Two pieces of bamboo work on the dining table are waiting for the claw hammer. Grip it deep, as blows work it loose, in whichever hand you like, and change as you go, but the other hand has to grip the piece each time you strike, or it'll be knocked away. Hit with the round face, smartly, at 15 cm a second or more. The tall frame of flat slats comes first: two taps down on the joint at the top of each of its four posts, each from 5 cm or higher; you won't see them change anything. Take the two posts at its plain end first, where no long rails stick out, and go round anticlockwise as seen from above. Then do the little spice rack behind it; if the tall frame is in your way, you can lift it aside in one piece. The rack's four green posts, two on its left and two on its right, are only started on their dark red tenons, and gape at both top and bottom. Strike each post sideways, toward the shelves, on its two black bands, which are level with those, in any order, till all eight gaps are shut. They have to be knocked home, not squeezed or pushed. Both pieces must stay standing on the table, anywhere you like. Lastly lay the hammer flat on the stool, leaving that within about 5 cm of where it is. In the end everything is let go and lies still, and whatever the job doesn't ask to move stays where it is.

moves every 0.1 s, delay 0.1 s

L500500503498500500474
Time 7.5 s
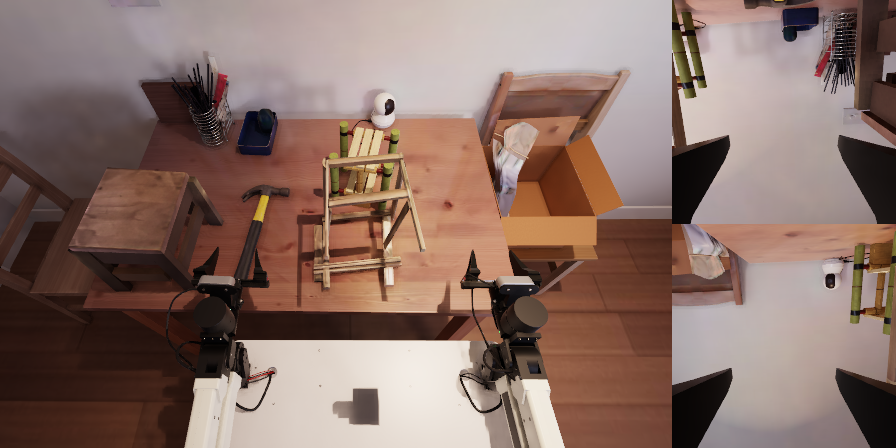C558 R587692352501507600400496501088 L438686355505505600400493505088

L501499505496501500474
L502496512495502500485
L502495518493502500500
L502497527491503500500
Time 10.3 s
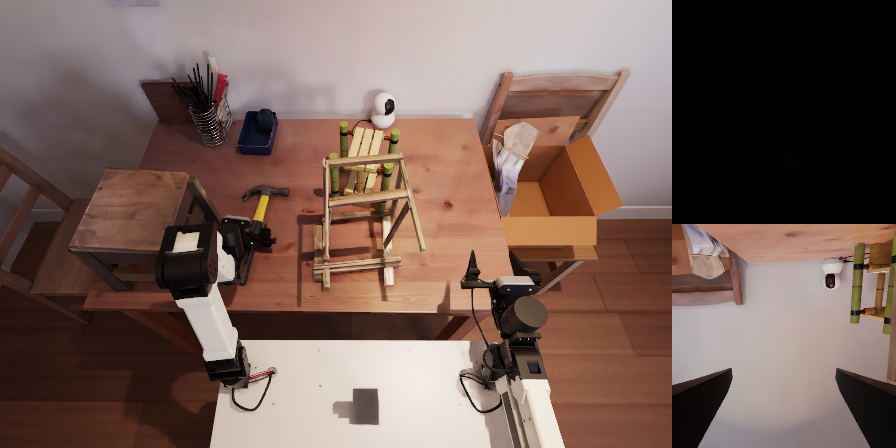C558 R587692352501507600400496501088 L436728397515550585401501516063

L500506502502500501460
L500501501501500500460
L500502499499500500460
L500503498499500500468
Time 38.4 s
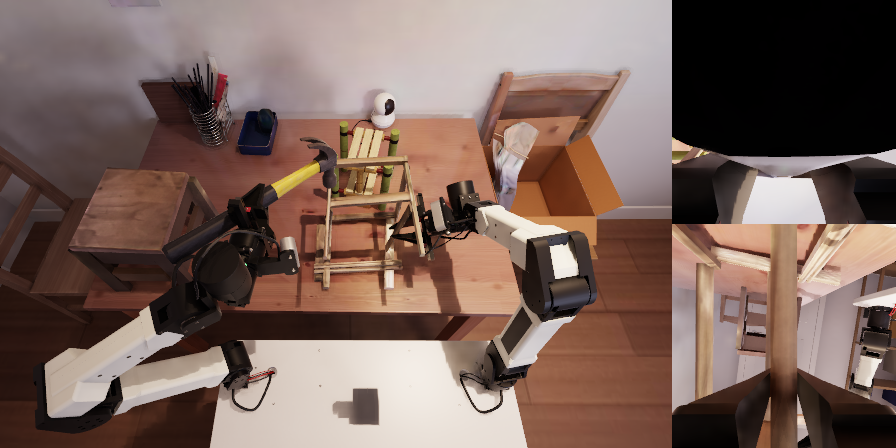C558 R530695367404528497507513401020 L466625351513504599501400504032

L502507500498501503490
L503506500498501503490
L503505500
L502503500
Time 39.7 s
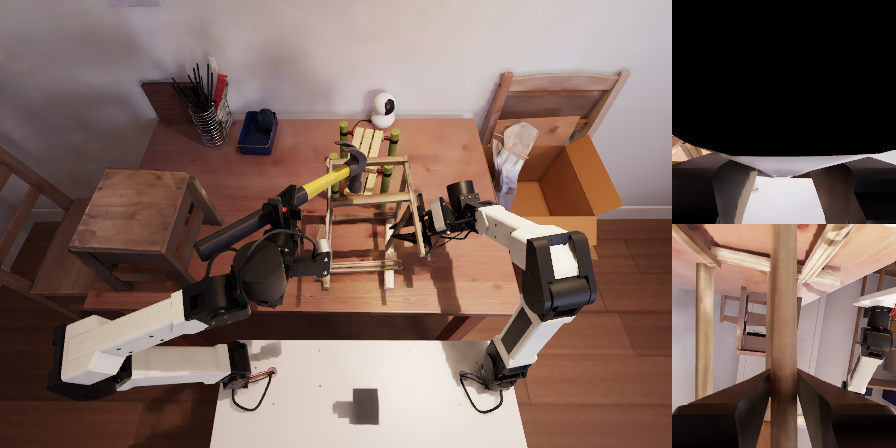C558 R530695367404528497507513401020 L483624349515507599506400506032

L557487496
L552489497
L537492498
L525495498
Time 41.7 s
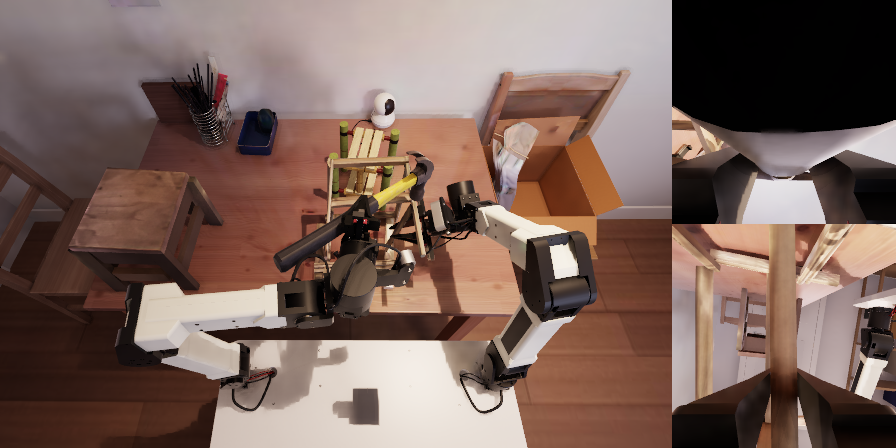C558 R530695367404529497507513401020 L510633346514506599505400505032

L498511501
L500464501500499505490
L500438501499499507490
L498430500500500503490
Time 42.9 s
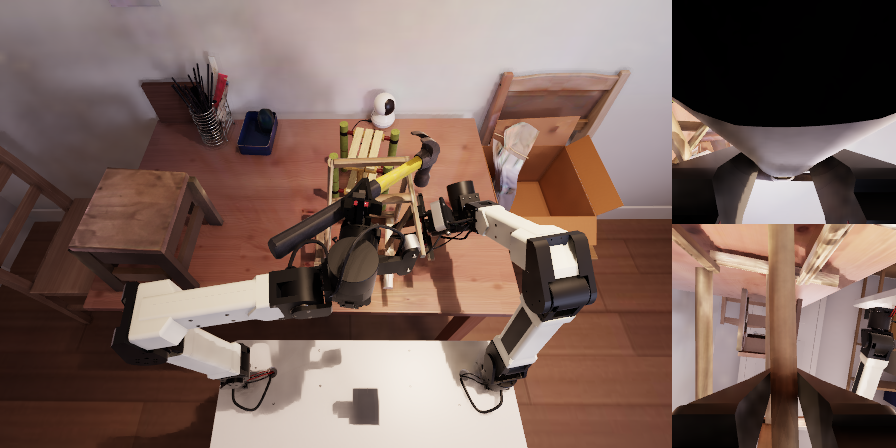C558 R530695367404529497507513401020 L510617347514505599503400505033

hold
hold
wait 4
R501490495499500500490 L496500509499500499490
R502481491 L492500518499500498490
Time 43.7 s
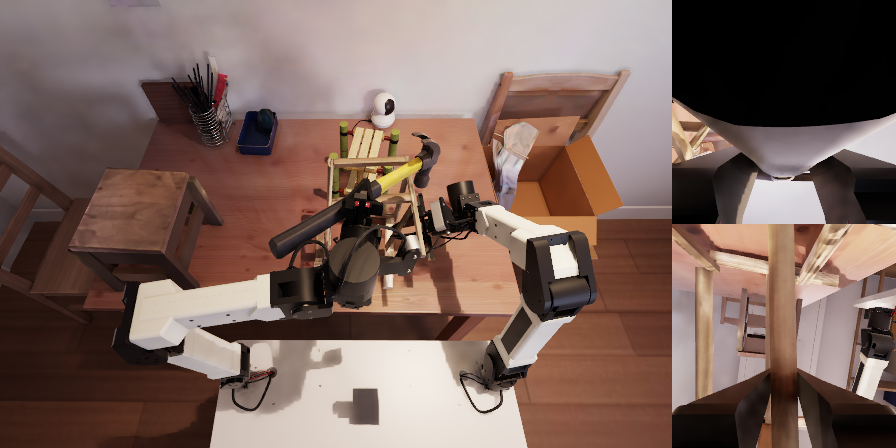C558 R530695366404529497507513401020 L510618347514505599504400505033

R513478481499503500490 L482500532498499495490
R524477476502506501490 L474498541498498491490
R535483472504508501490 L466498544497497489490
R539489471505509501490 L464499542496498488490
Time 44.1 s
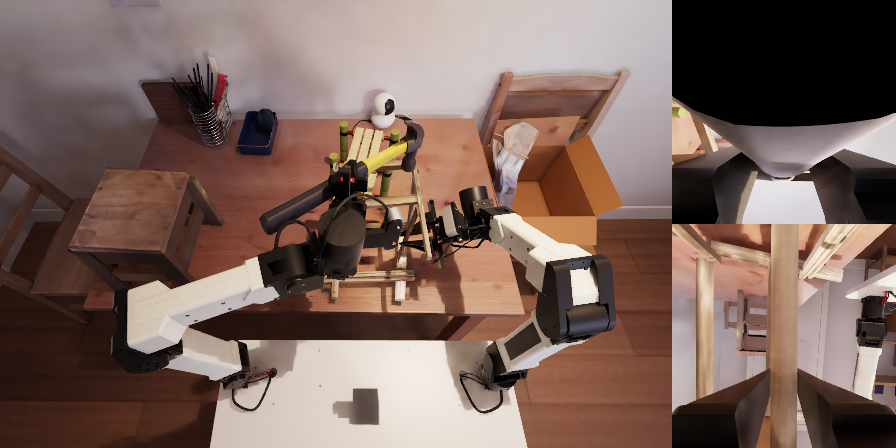C558 R536690357405531501501506400020 L503619361512508599501400508033

R542493475505513502490 L462500538496499488490
R544492479505516502490 L459499535496499487490
R539491492506520502490 L456499530496499485490
R532491502506522502490 L454501528495498483490
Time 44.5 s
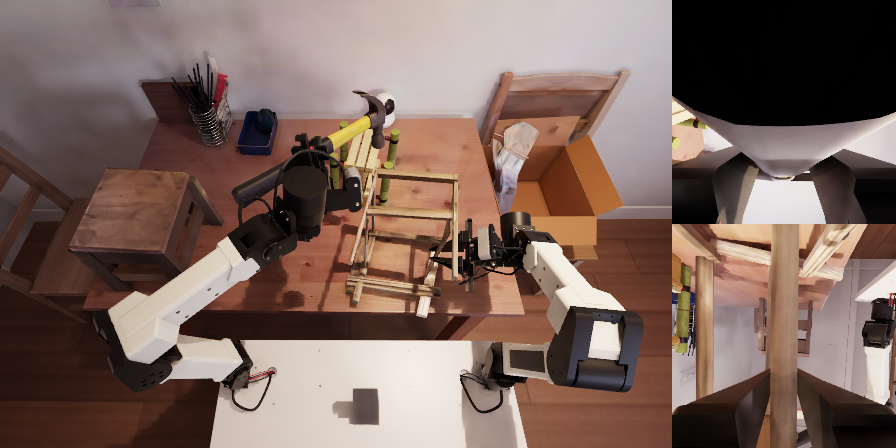C558 R553689348408533521480505402020 L488622377509516598490402517033

R526490512506521502490 L455506525495497481490
R523490518506519501490 L457510524494497480490
R522491519506519500490 L461517524494497478490
R524491520506521499490 L465522525494497477490
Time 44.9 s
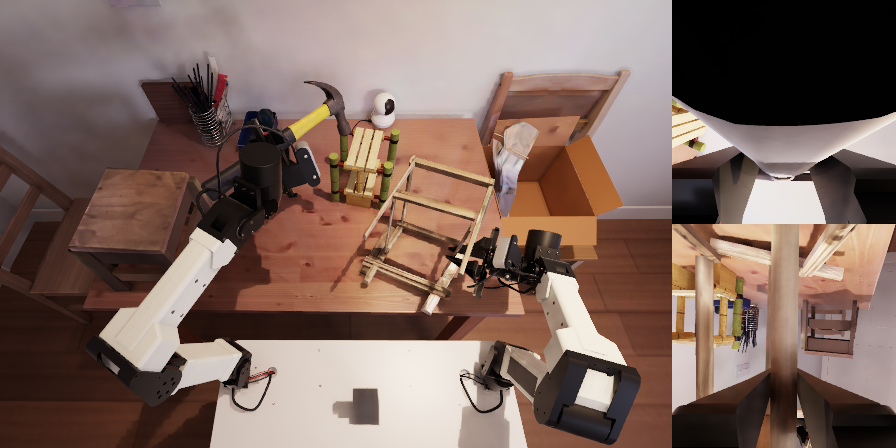C558 R562689350416531545454506411020 L469629388506526596470408526032

R528490523506524498490 L472529526495497476490
R531490525506526498490 L478532527496497476490
R533491529506528496490 L486535527497497477490
R534492533505529494490 L491535527498497479490
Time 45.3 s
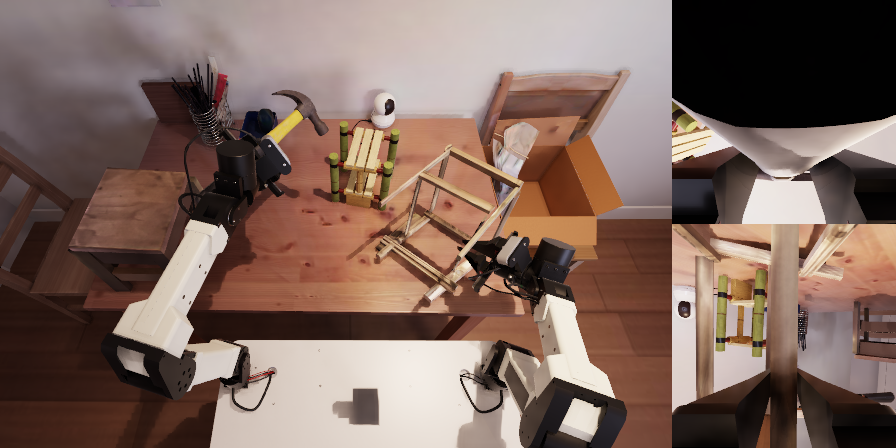C558 R571689356433532567430505428020 L457646397507538592445424535033

R535491540505530494490 L497537525499498480490
R535489546506530495490 L499539523499498482490
R529488558507529497490 L499541519499497483490
R523487567507528498490 L501539517500497483490
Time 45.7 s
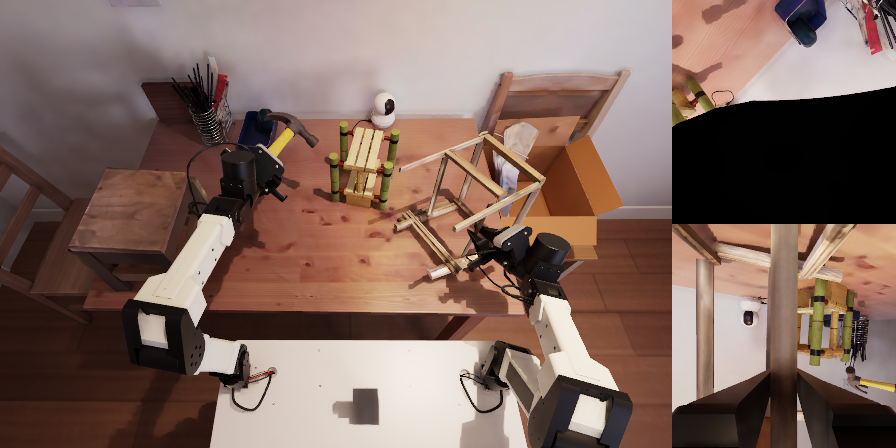C558 R579690369457534584412507452020 L453668404509547588428442539033

R516486573508524498490 L501537514501497482490
R513485573508521498490 L498539511501496482490
R510485573508518498490 L496541507500496483490
R509485571507517498490 L496541503499496483490
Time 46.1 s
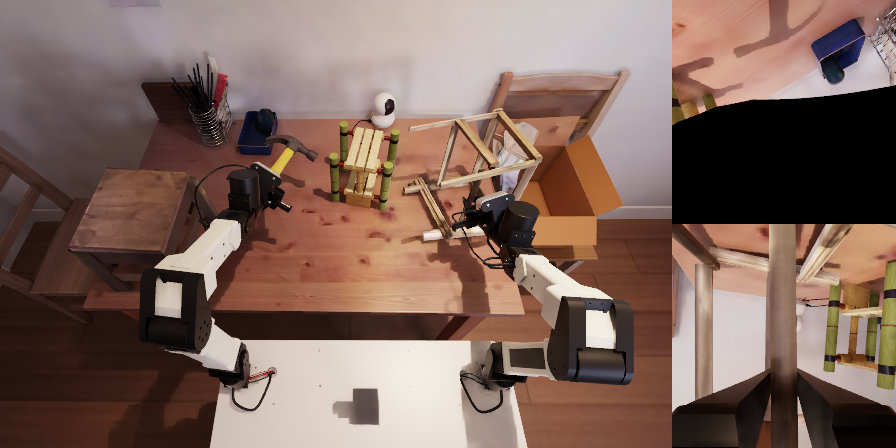C558 R581692394477535591404508472020 L452690406513553584416461537033

R509485568507517498490 L497540499499496483490
R510485566507516498490 L498540496499495482490
R511489550506514498490 L498538491499495482490
R511495534506511498490 L497537488499495483490
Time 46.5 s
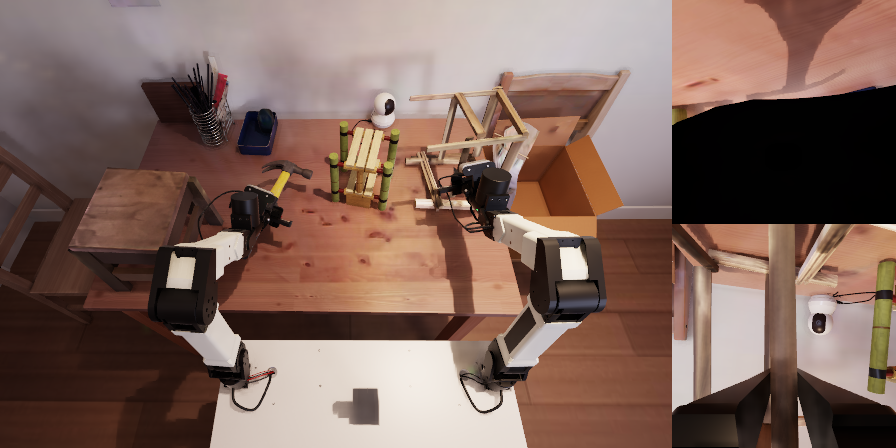C558 R580693418489535593401509485020 L449711402516558580407483531033

R511500518505508498490 L499525491500497486490
R511506508504507498490 L500514495502498490490
R511503504503506498490 L503499502505500494490
R511502502502505499490 L504491505506502497490
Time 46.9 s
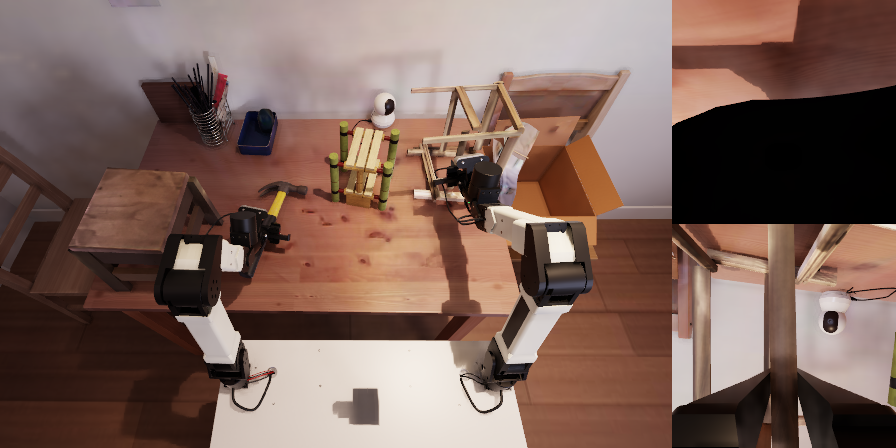C558 R580695424493531595401510489020 L448725396519562576403500524033

R512502501501505499490 L504488506506503499490
R512502501500505499490 L503490505505503500490
R513502501500506498490 L503491505505503500490
R512502501500506498490 L503491505505503500490
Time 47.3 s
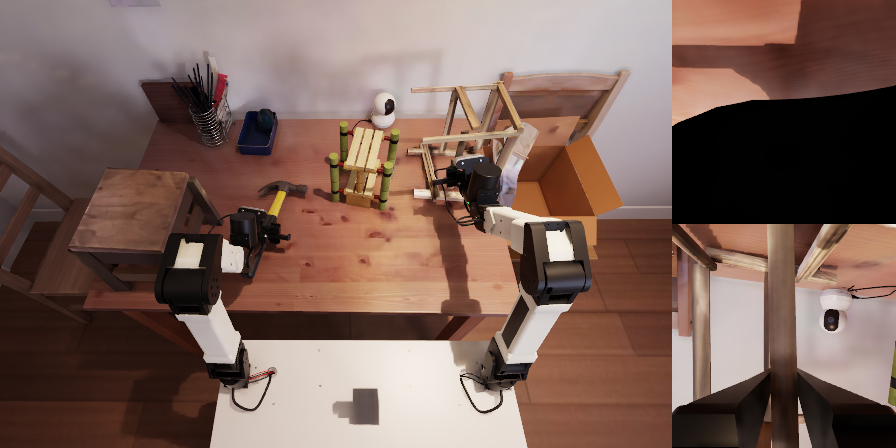C558 R580695425493530595401510490020 L448724396520560577403501524033

R510502501500505499490 L502492504504503500490
R509502500500504499490 L501495502
R508501500500503499490 L500498501
R506501500499503499490
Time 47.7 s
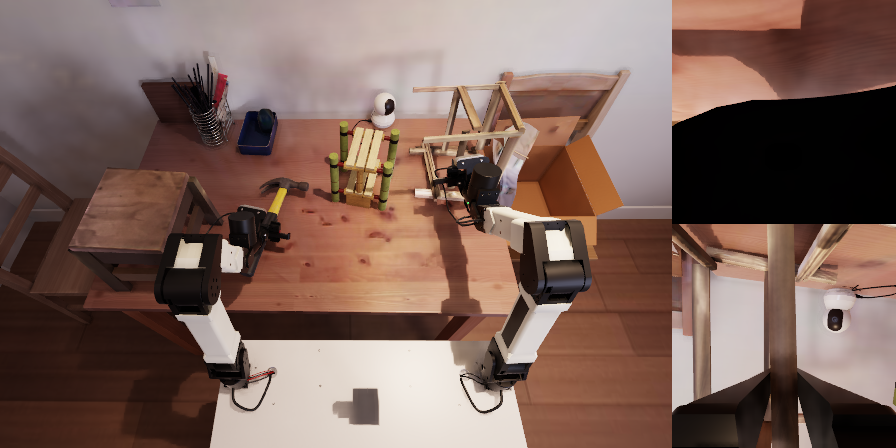C558 R581695425495530595401510492020 L448723397522558579403501526033

R504501500
R502502500
hold
hold
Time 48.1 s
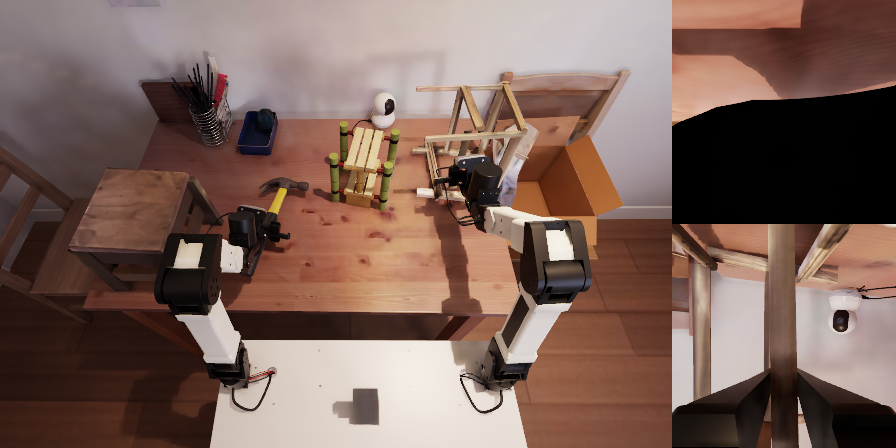C558 R582695425497530595401510494020 L448723397522558579403501526033

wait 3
R500500500500500500540
R500500500500500500540
R497498500501499500532
R492490502504496501512
R492490502504496501500
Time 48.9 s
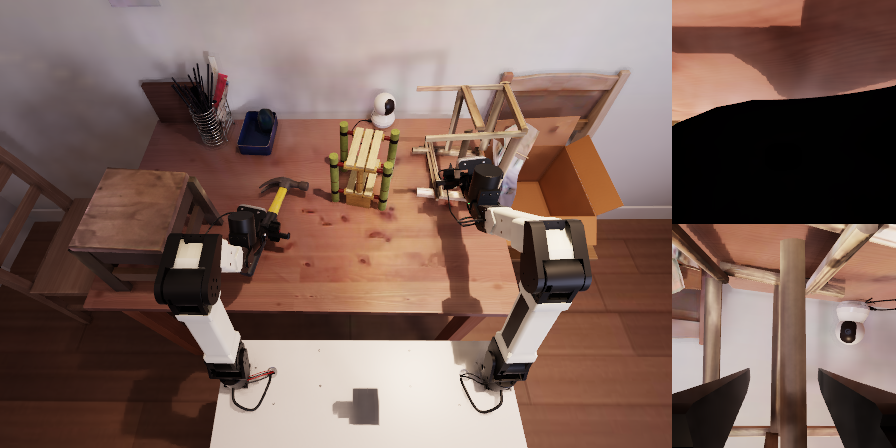C558 R584697424501533594401511497058 L448722397522558579403501526033

R495493501503497501500
R497496500
R499498500
R500496491
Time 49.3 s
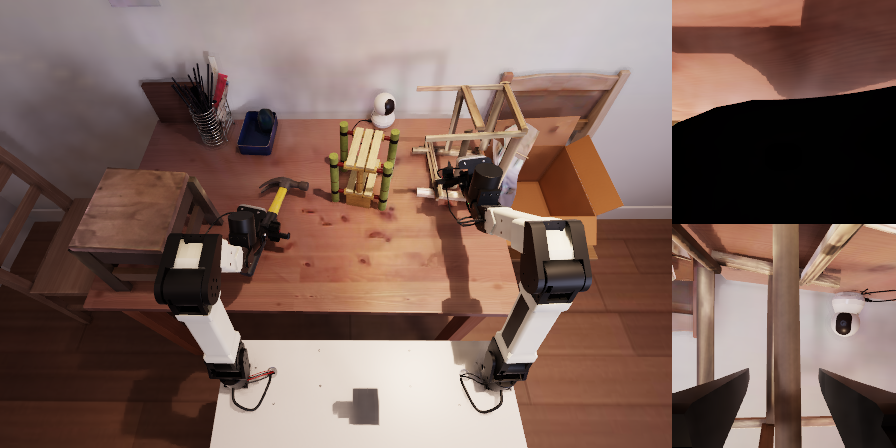C558 R583695425498531595401511495059 L448722397522558579403501526033

R500494482
R497487465499501500500
R493483452
R472480457497504502529
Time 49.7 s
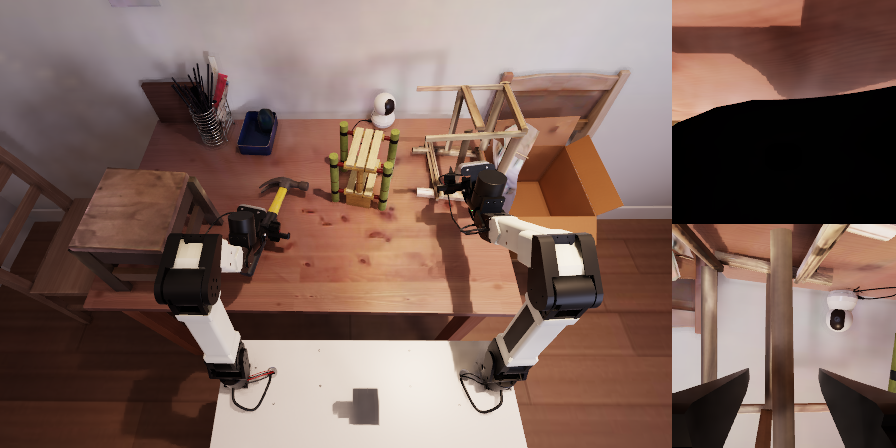C558 R581691415497530595401511494059 L448722397522558579403501526033

R454481468495506504529
R443482473493508505517
R447480473494510504500
R449474477496511503500
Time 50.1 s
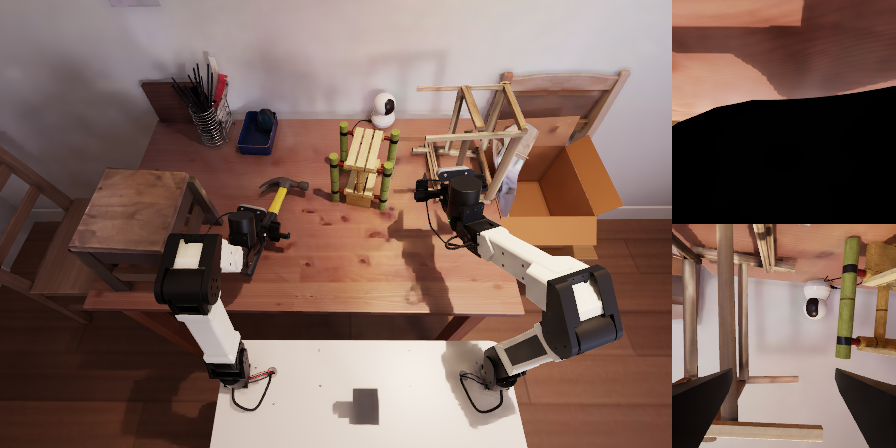C558 R561681403500534594400507498087 L448722397522558579403501526033

R451470482497511502500
R457471496498510501500
R462475506498509501500
R469483518498508501500
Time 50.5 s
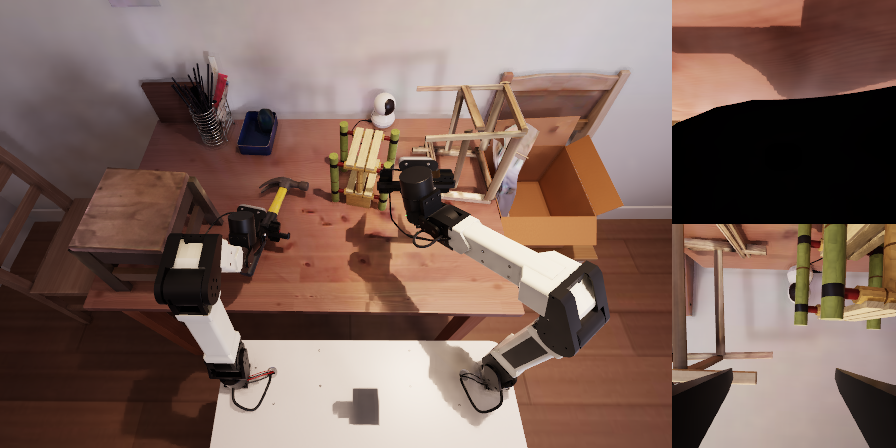C558 R540668400508535593400504507087 L448722397522558579403501526033

R471488524498507501500
R476496530498507500500
R477500532498506500500
R480504532498505500500
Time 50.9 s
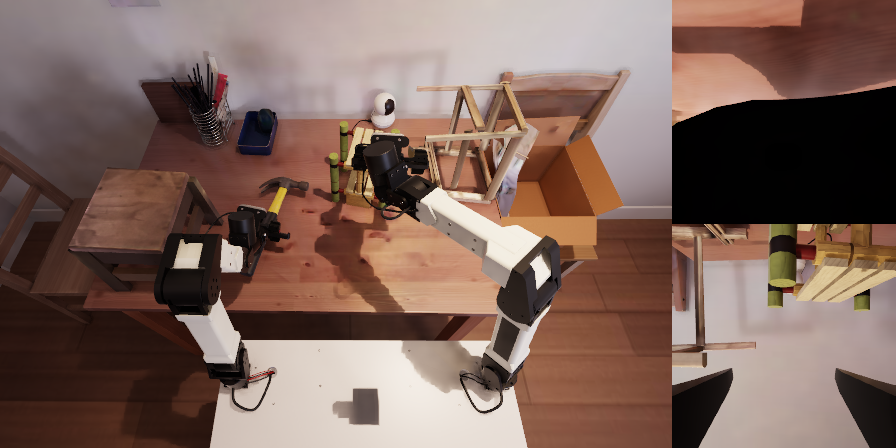C558 R528663411514535592401502514087 L448722397522558579403501526033

R481507531497505500500
R484512529497505500500
R486516528497506500500
R490520527498505500500
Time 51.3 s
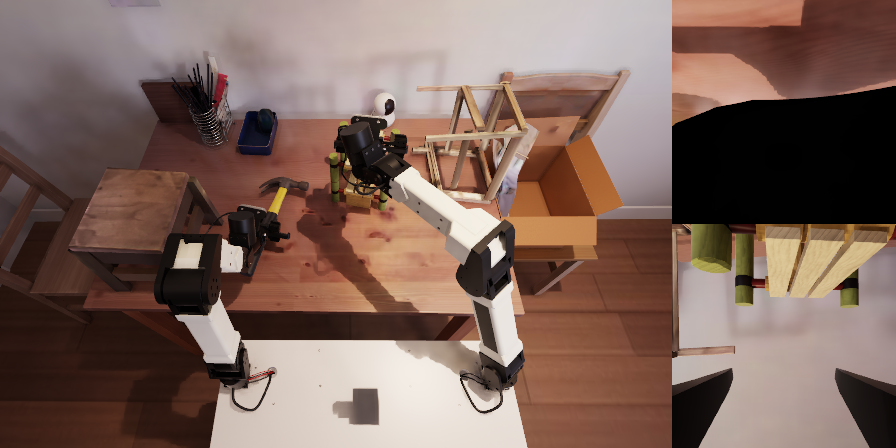C558 R519664423517537591402500518087 L448722397522558579403501526033

R493524525498505500500
R500525526498504500500
R505526526498503499500
R507524523
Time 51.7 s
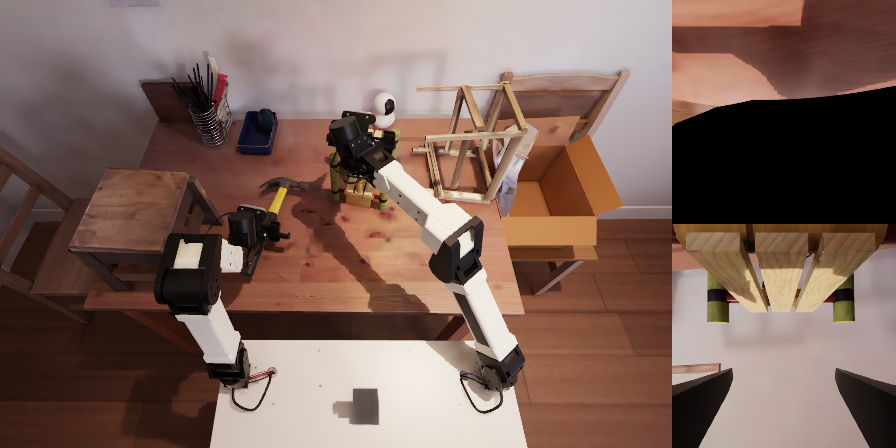C558 R516671433521538590403499523087 L448722397522558579403501526033

R505521520
R502513511
R502508504
R501505501
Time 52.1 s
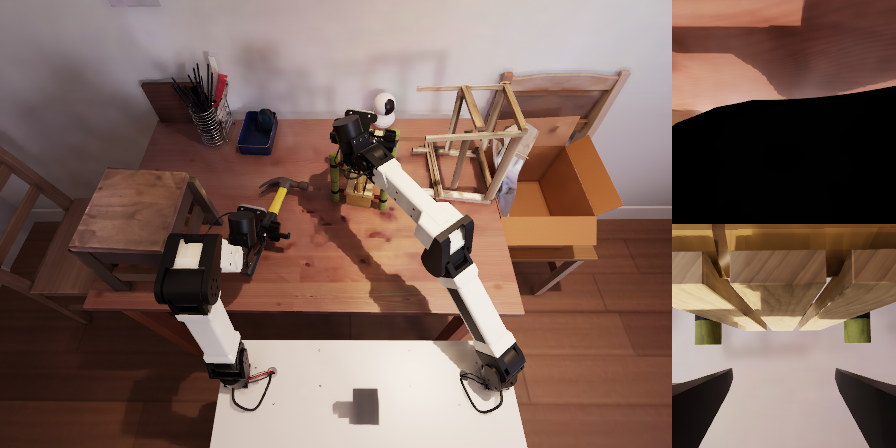C558 R518676440521539590403499524087 L448722397522558579403501526033

R501505500
R501506500
R501507500
R501504501
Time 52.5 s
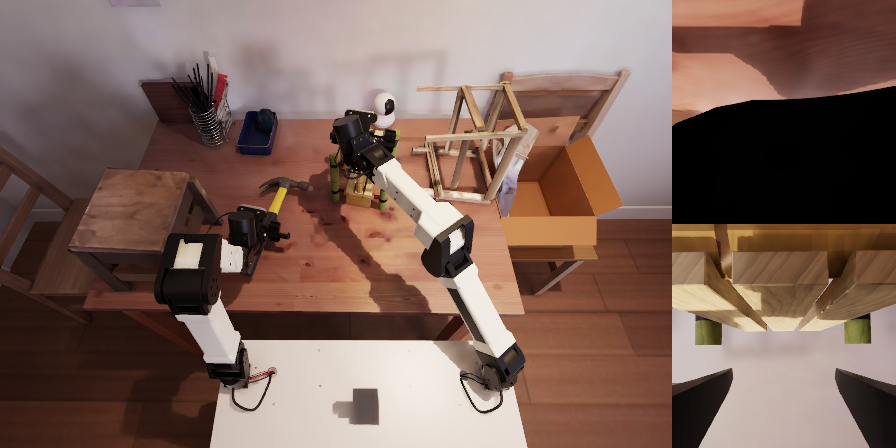C558 R518676440522539590403499524087 L448722397522558579403501526033

R501503501
hold
hold
hold
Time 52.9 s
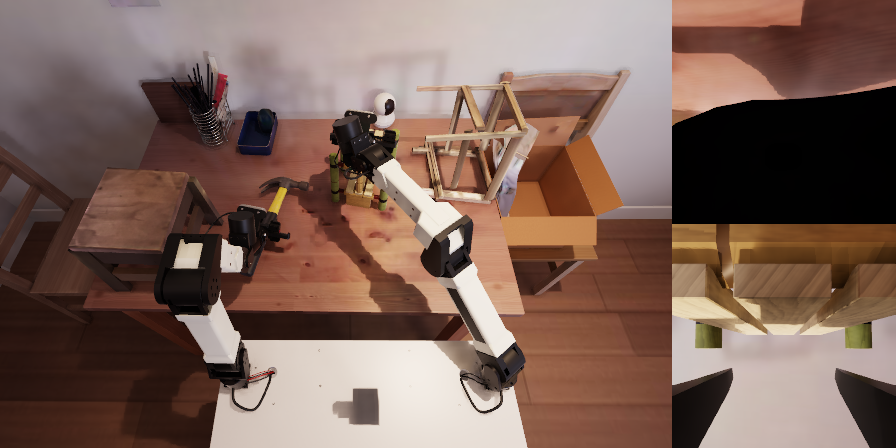C558 R518677440522539589403500524087 L448722397522558579403501526033

hold
R501507502499500500500 L505499499501499501490
R501515504497500500500 L510498499501498502490
R501521506 L512498499502496502490
R501524506 L512499498501496502490
R500519506 L505500498501497501490
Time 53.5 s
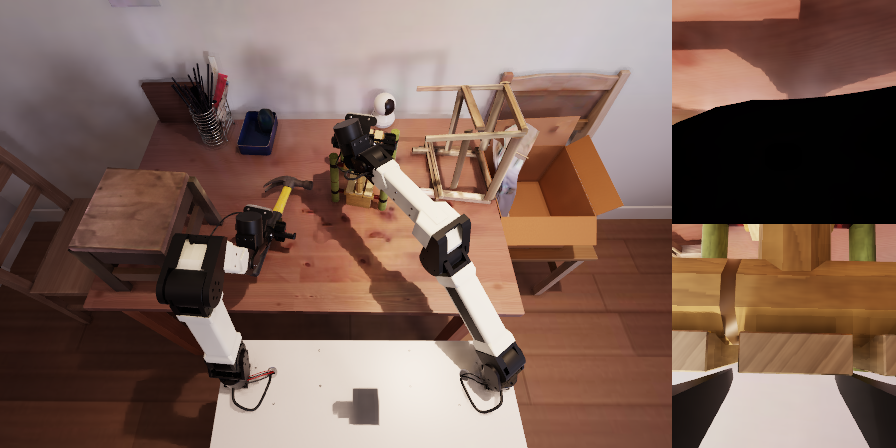C558 R519684441523542588403502524087 L453722397520556580403498526033

R499514506 L497501499500497501490
R499505504501500503460 L495501500500497501490
R499499502501500502460 L496501500
R500498501501500501460 L497501500
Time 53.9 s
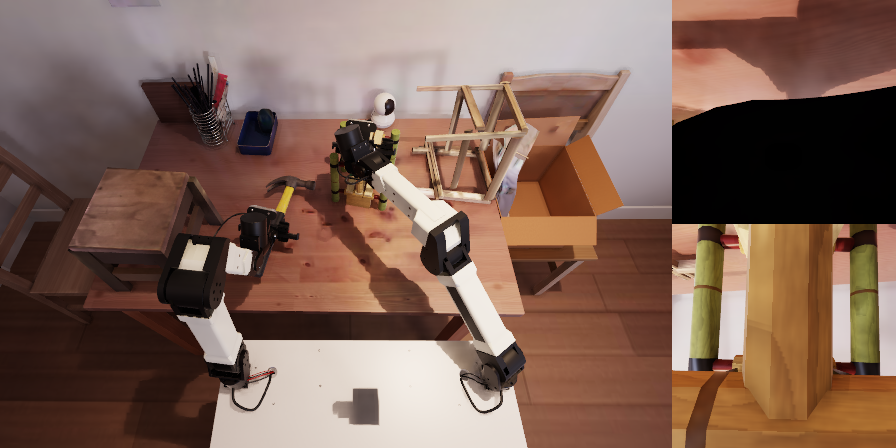C558 R519689442522543588403502524078 L454721397519556581403497525033

R500498501501500502460 L497501500
R500498501501500502460 L497501500
hold
hold
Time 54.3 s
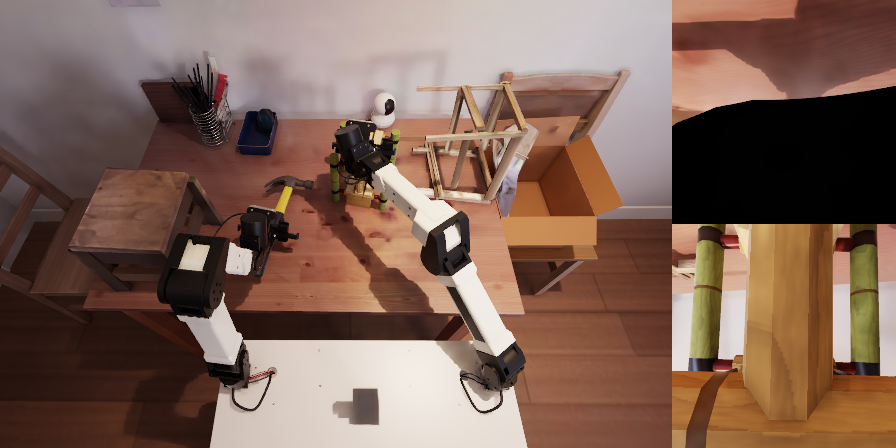C558 R519689442522542588403502523078 L453721397518556581403497524033

hold
hold
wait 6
L500500498
L500500497499501499490
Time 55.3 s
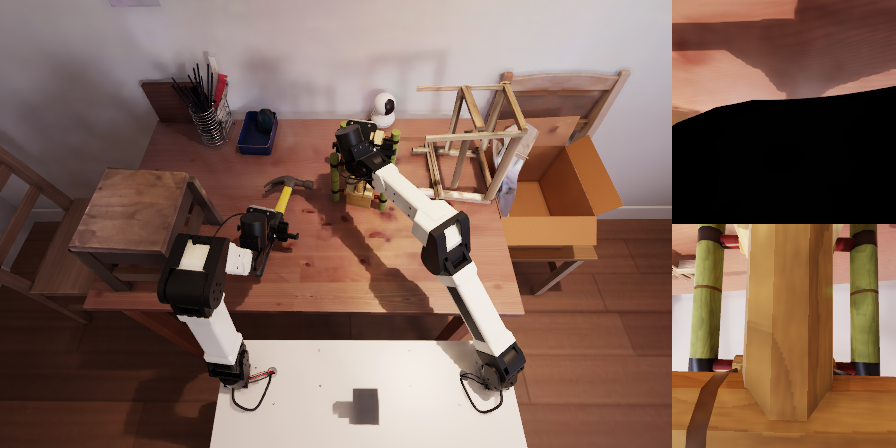C558 R520689442522542588403501524078 L453721397518556581403497523033

L556500485
L613499473
L570500482499504498490
L486502501499502498490
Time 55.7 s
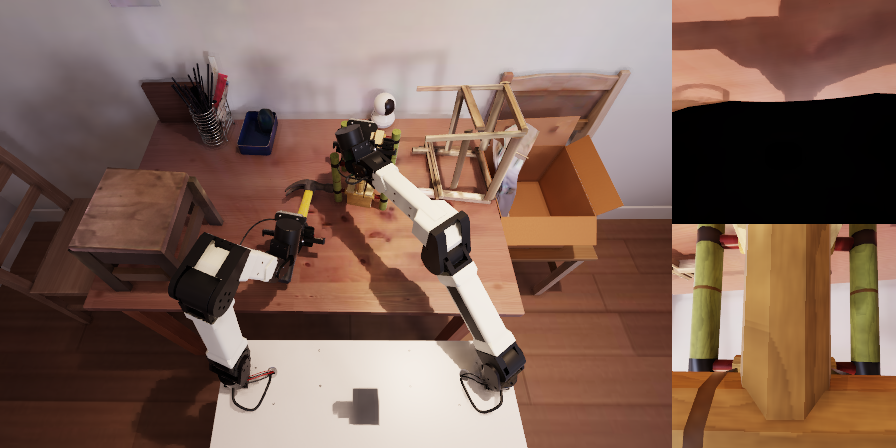C558 R521689443523542588403502525078 L473721392515556582402496521033

R489499496 L439503512
R492499497 L427499515
R497500498 L457496510
L490495504501503501490
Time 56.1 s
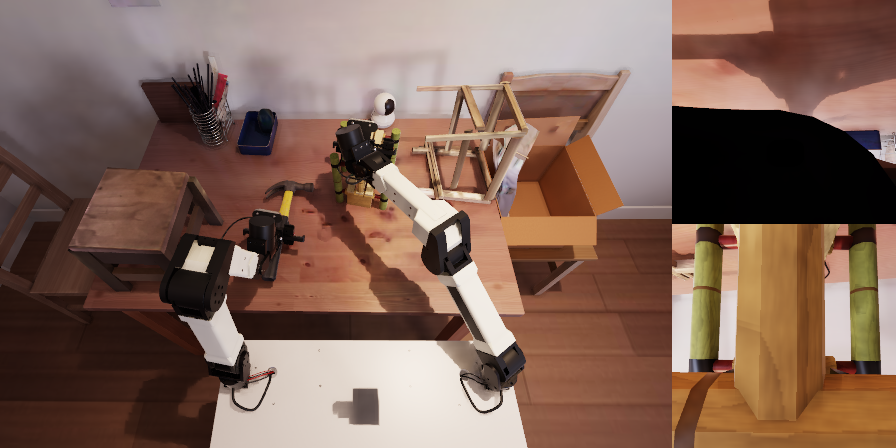C558 R520689443522542588403500524078 L454723395514557581402498519033

L567497488501507499490
L622497475500506499490
L570498484500505498490
L480501502
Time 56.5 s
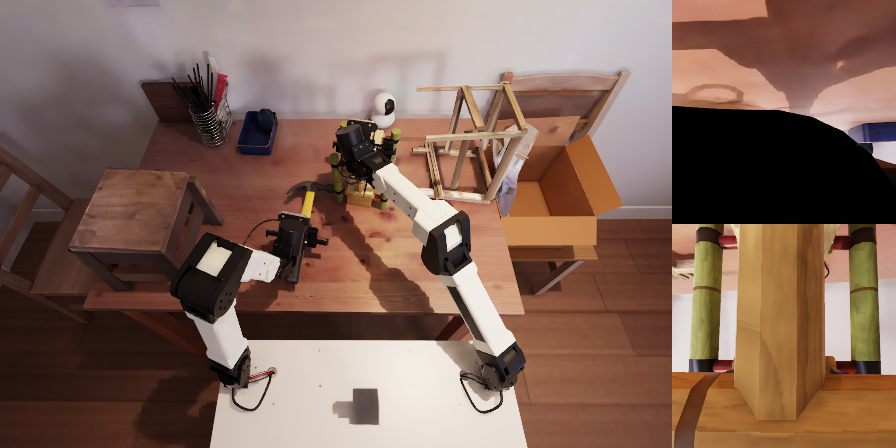C558 R520689443523542588403502525078 L475721391517556581403496523033

R494501500 L435500514
R497500501 L422498518501498502490
R502500501 L452481511
R503500501 L487465504501503502490
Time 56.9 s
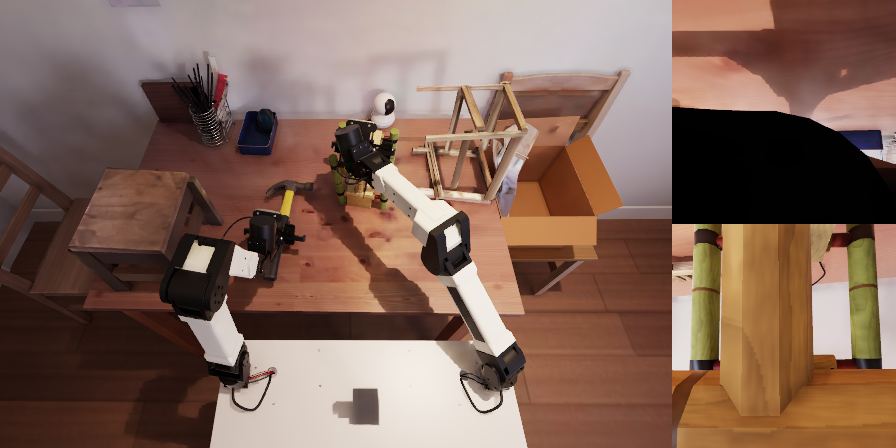C558 R519689443521542588403499523078 L454722395515557581402499519033

R503500500 L509443500501507500490
R503500500 L508433499500506500490
R503500500 L501442497
R503500500 L496455496
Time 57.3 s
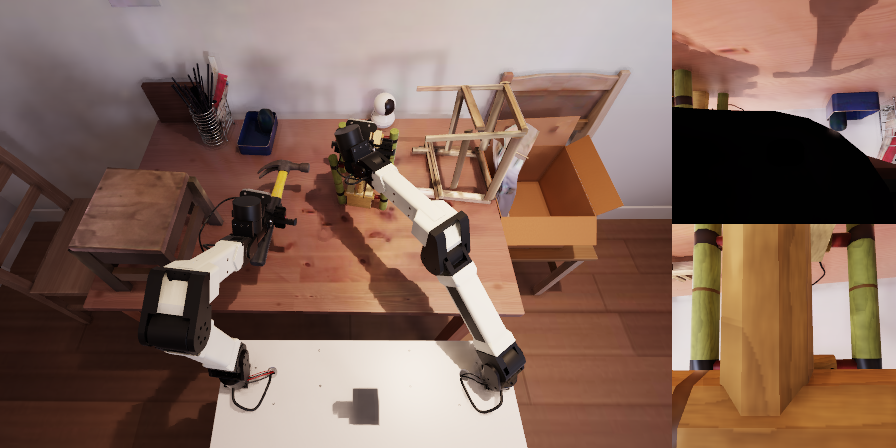C558 R518689443521542588403499523078 L455699397520554582403499524033

R503500500 L497482495496500501490
R503500500 L498498495496500501490
R503500500 L558504484497501501490
R503500500 L616501472
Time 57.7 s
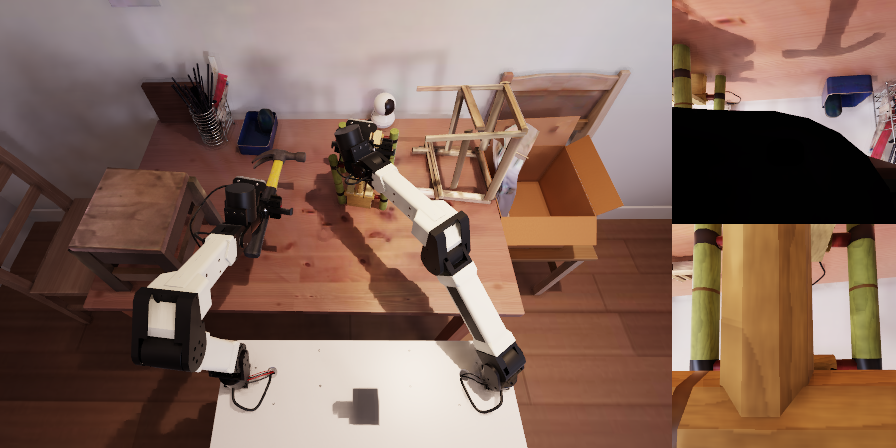C558 R518689443521542588403499523078 L455691396516556582402497521033

R503500500 L570499483499505498490
R502500500 L483499502
R494501499 L435500513
R495501499 L419497517501498503490
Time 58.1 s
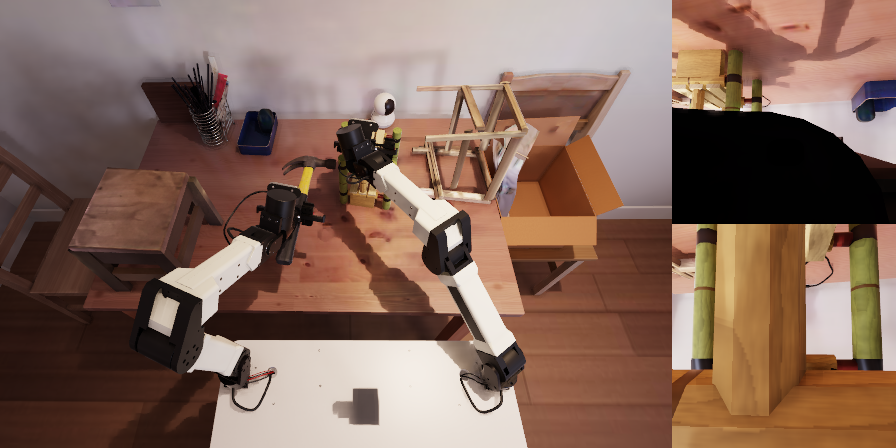C558 R520689443523542588403501525079 L470692392521557580403500525033

R496501500 L450496511502499503490
R496501500 L486497503501502502490
R497501500 L511496499501507500490
R497501499 L511497499501506499490
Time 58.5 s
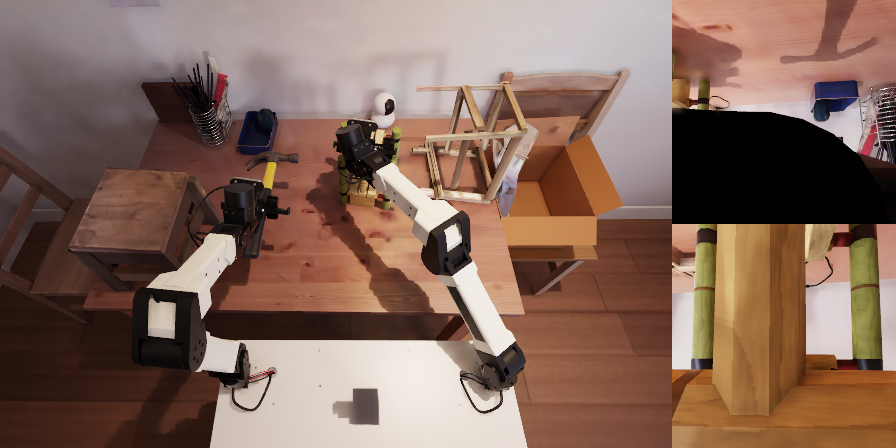C558 R520689443523542588403502524079 L451692396515557581402498519033

R498500500 L504497500
R498500500 L499497501
R498500500 L500497501
L501497501
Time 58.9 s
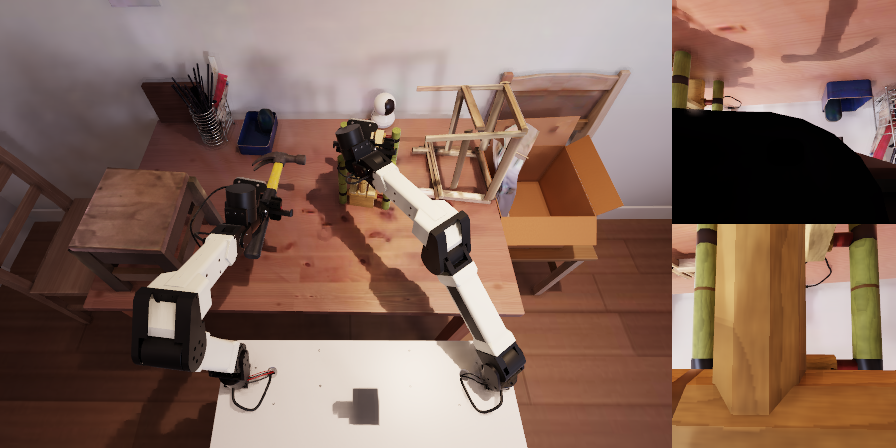C558 R520689443522542588403501524079 L453692396518557580403498523033

L501497501
L501497501
L501498500
hold
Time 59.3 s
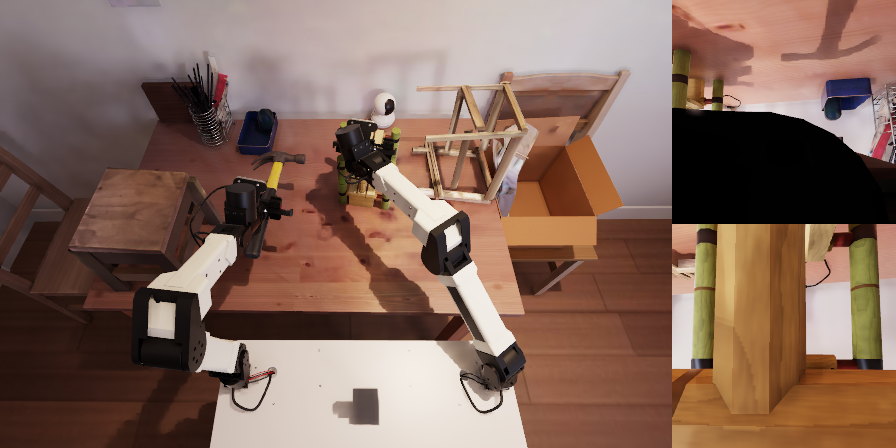C558 R520689443522542588403501524079 L453692396518556581403498523033

hold
hold
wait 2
L502511513500502500490
L504522526500505500490
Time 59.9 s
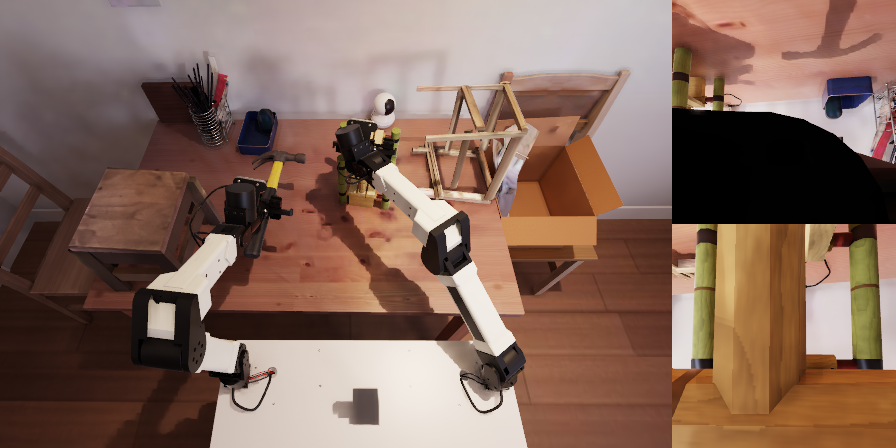C558 R520689443522542588403501524079 L453692397518556581403498523033

L506537542501508500490
L508545550502509500490
L509546555503510500490
L510544556503511500490
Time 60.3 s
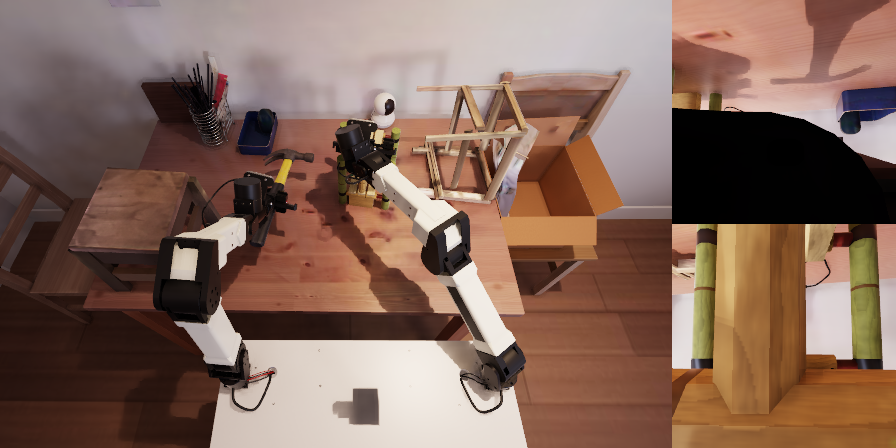C558 R520689443522542588403501524079 L456707413525556579405498532033

L509536547503510500490
L508530537503508499490
L505517519501506499490
L503507506500503499490
